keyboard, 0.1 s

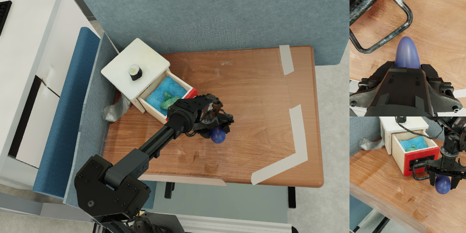R -75 699 291, 1 100 0, 98 -1 21, 38. Camera 765, -23 87 43, 97 25 0

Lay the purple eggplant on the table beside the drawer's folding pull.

> f4 w1 x15
